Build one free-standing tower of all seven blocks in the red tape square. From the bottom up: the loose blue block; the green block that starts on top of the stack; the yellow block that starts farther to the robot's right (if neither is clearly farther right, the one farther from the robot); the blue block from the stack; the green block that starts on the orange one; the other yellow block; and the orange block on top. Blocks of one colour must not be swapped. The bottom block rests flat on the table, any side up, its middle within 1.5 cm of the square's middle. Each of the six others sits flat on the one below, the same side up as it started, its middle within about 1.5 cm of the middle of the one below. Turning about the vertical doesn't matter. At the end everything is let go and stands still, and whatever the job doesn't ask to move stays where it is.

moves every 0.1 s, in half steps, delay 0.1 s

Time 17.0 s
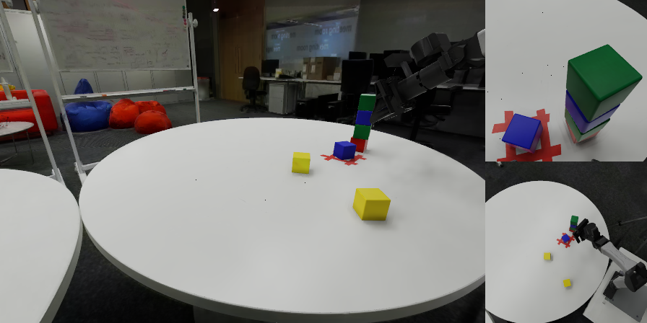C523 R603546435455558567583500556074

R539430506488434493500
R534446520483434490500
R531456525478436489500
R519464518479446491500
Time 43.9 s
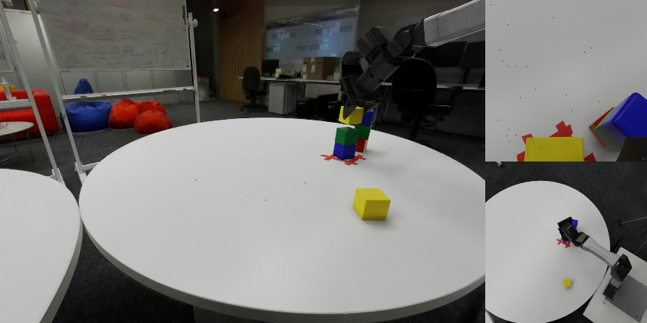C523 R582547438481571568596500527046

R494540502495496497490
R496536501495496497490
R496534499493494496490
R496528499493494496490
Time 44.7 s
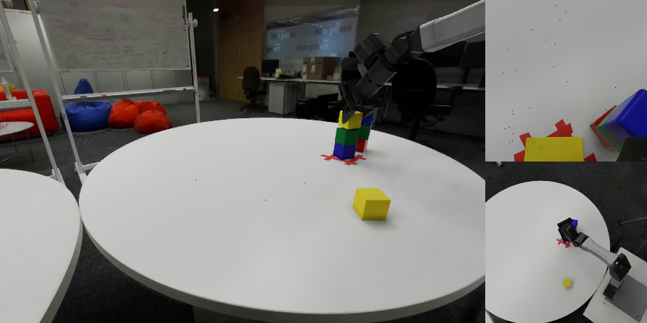C523 R582551439482572567596499527046

R498504499
R499504498
hold
hold
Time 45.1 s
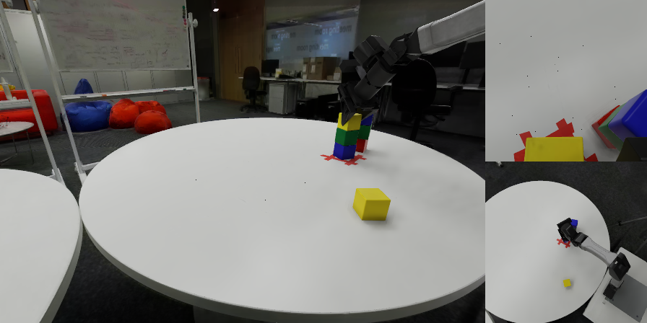C523 R582552439481572566596500529046

hold
R499502498499500498528
R499500498499500498528
R501496498499500498523
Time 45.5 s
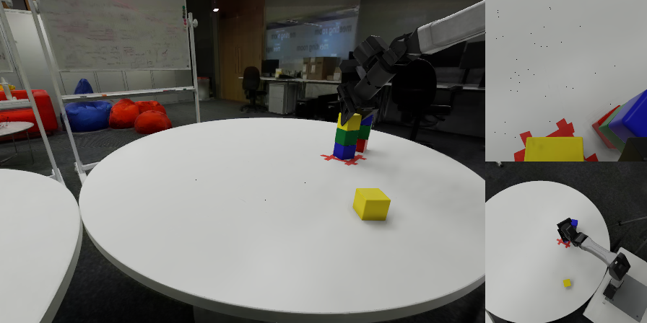C523 R582552439480572566596500529061

R501490496
R502470491
R503452487
R507424480500498500500
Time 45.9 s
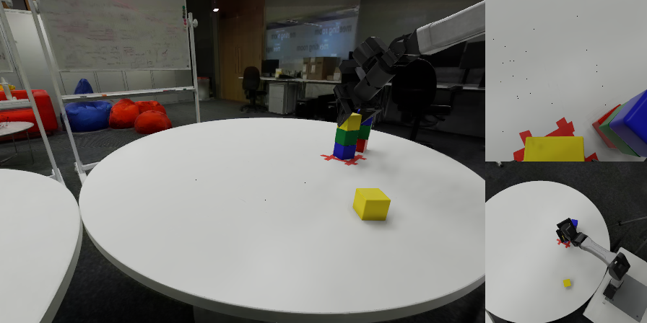C523 R582552438481573565596499529075

R510402475502496499500
R531398475502482501500
R550398478502468501500
R571414487502456501500
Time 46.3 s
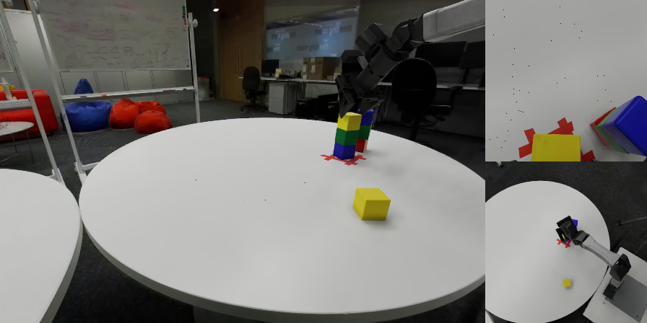C523 R583544437478573564594500533075

R578430498502450499500
R570450500502444499500
R557464497500438500500
R549474497500434500500
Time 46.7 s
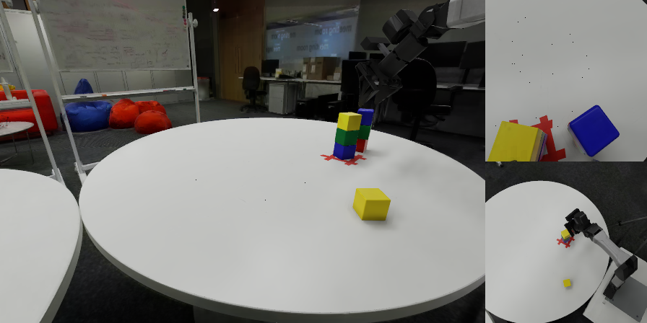C523 R597536441466573559587500550075

R546484502500432500500
R526496497500448500500
R521514492496454499500
R516518490494458500500
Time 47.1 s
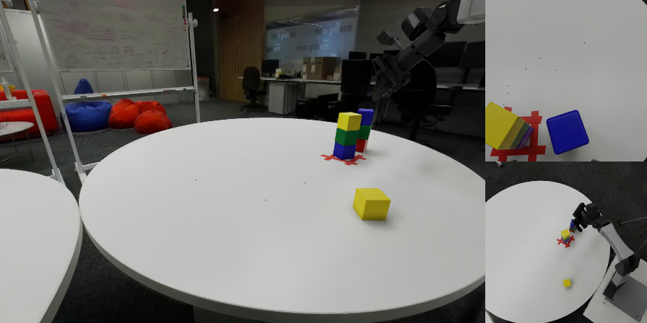C523 R606534445451572550572500570075

R517510495496462501500
R521504501498468501500
R517498493500478500500
R510496491500482500500
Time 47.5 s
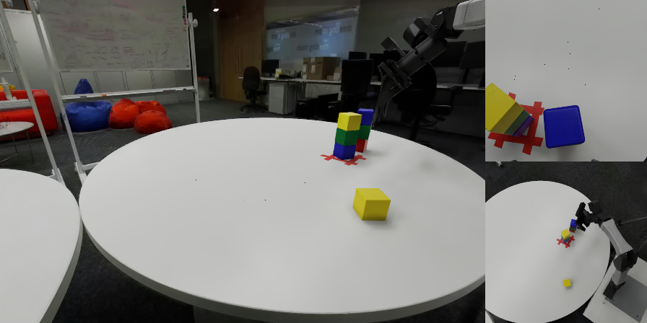C523 R609537447444572540559501581075

R504498491498484501500
R507500496498486501500
R513502501498488501500
R514504498498490501500
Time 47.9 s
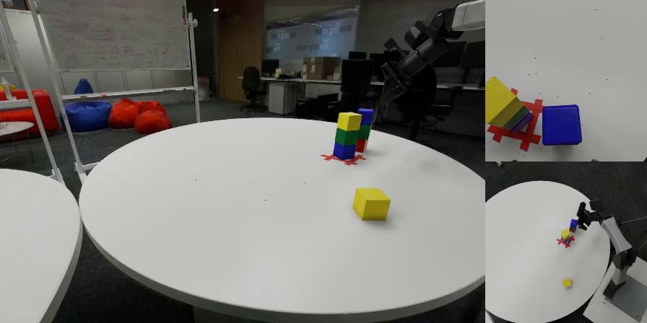C523 R611538448441572536553501585075

R514500496498490501500
R507496494498492501500
R502492493498494501500
R500492492
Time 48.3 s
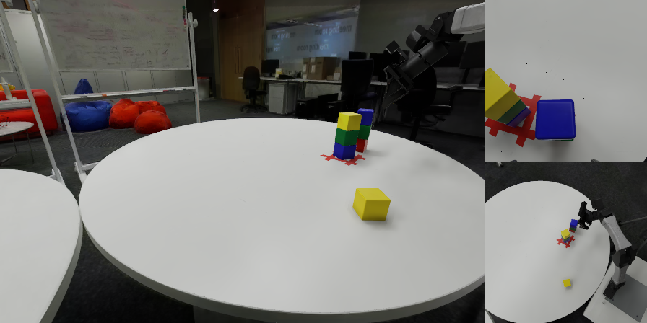C523 R613539449439572534550501587075

R500492492
R500492492
R500492492
R500494494
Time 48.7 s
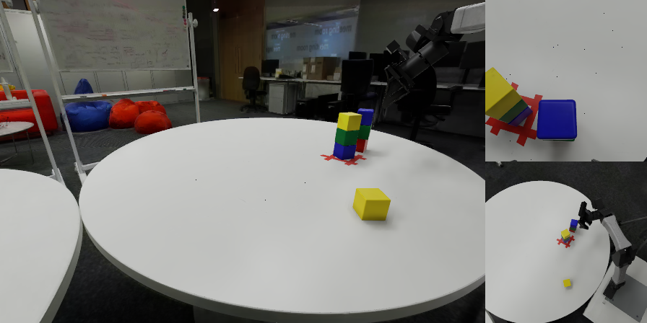C523 R613539448439572533549502587075

R501496496
R501496498
hold
hold
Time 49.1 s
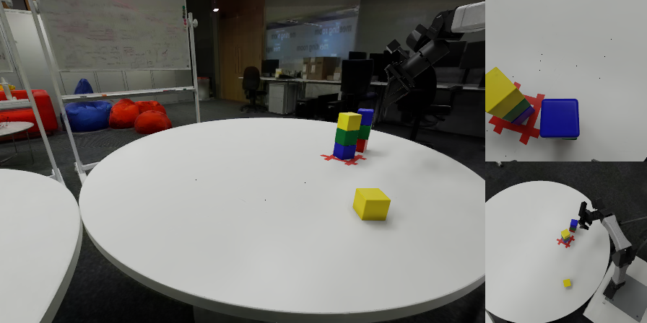C523 R613538447438572532549503587075

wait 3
R486516508
R472530518
R459544525
R455556526
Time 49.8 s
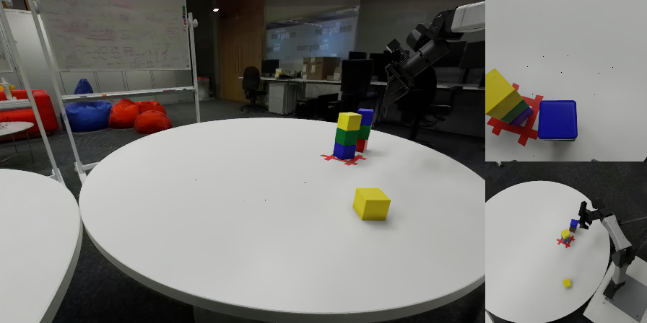C523 R612539449438571533549502587075

R457558524
R468552519
R478542520499504496500
R486534516501506496500
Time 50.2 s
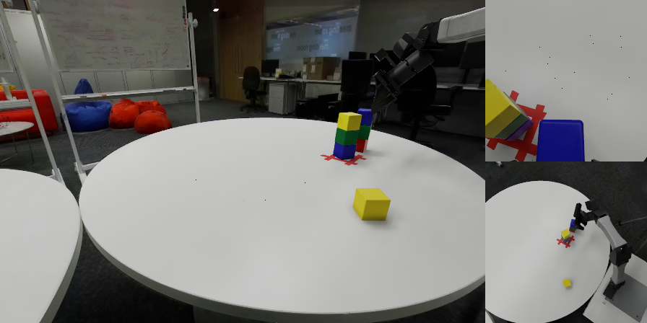C523 R605545451437571531546503588075

R487530514501506496500
R487528514501506496500
R487530512
R484536510
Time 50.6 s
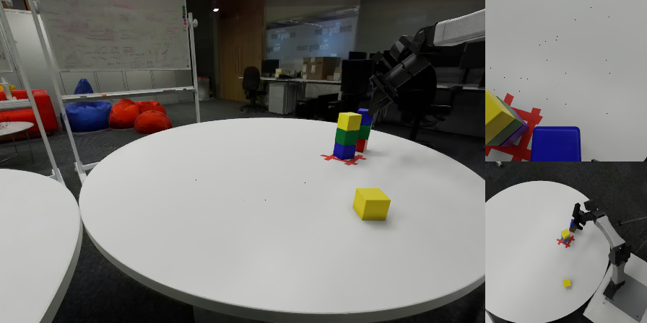C523 R604546453437571533548502588075

R484538509
R488534507
R493530504
R497526503
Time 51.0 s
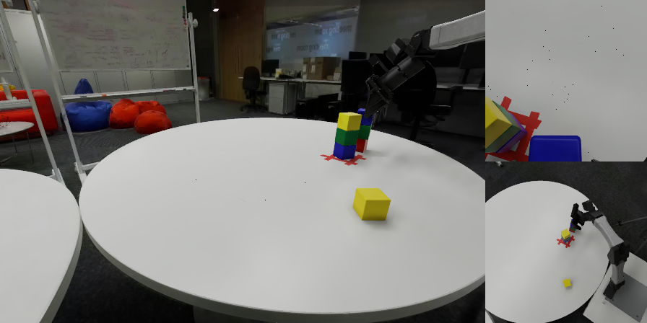C523 R602548454437571533548501588075

R498524501
R498524501
R498524501
R498520499
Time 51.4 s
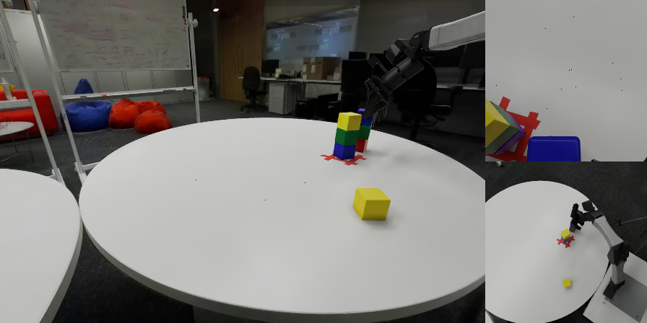C523 R602549454438571533548501588075

R496514501
R498508501
hold
hold
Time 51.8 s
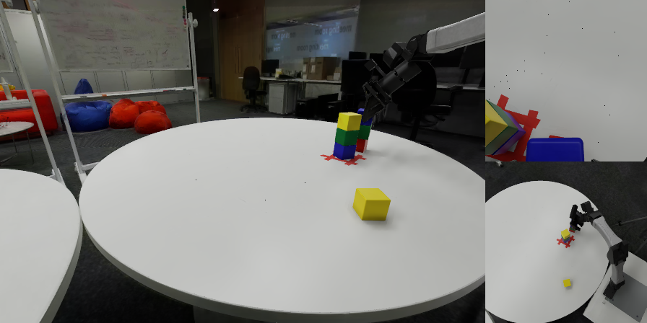C523 R602551454439572533549502587075

hold
hold
R500498500498498501461
R500498500500498500461
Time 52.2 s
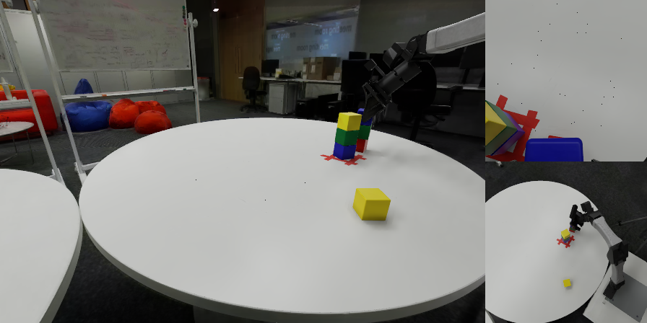C523 R602552454439572533549501587068

R499498498500498500474
R499496498500498500488
R499496498500498500489
R499496498498500501489
R499476498
R499458498
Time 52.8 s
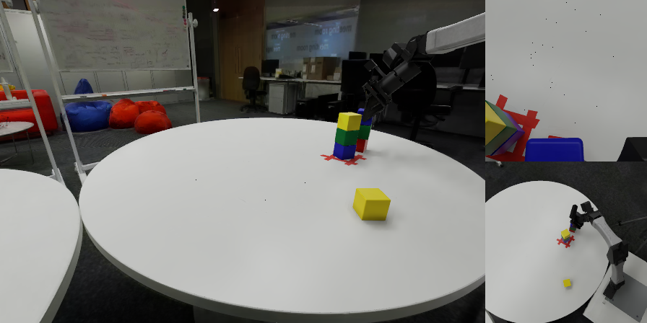C523 R602552454439573533549502587047

R497432497501514502490
R494414493502526501490
R490408484502542501490
R483392476504552501490
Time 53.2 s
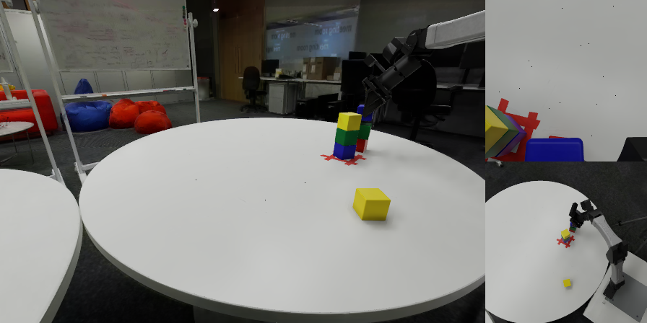C523 R601548454442574534554504584047

R473382470511558501490
R470390465513562503490
R467422463511566503490
R466448466509568504490
